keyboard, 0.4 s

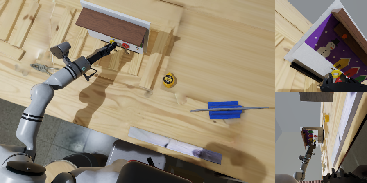R 50 768 -112, -47 6 88, 3 100 -5, 17. L -107 673 349, 63 34 69, 66 -70 -26, 28. Camera 794, 0 97 22, 100 0 0

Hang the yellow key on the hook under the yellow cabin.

L> d4 w11 x13
